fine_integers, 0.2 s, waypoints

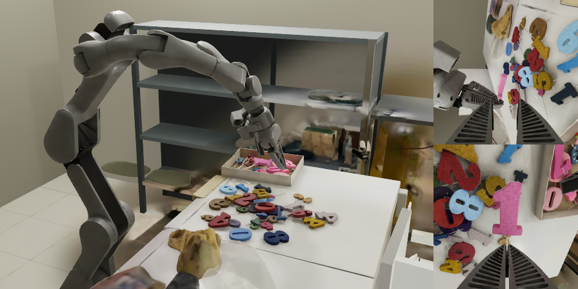R 677 -26 141, 36 27 -90, 1 96 29, 1. L 578 59 171, 43 -81 -39, -21 33 -92, 44. Camera 1018 -1670 832, -32 88 -34, 94 34 0
67713,-2566,14120,852,27515,4018,118,57847,5931,17050,-6222,23478,-15590,4356

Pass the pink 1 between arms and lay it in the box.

67445,-1800,14034,660,27513,4296,0,57883,5267,16980,-5587,23628,-15977,4502
